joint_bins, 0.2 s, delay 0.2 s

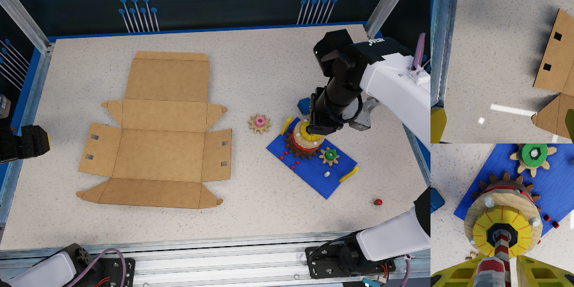R joints 8 95 78 -70 0 111, 306 -251 123, 6 1 -100, -98 19 -6, 20. L joints 31 73 71 -69 6 16, 246 416 191, 34 6 -94, 18 -98 0, 92. Camera -1 6 696, 42 -1 -91, -5 -100 -1

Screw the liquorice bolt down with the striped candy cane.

128 128 128 127 128 111 255 128 128 128 128 128 128 255
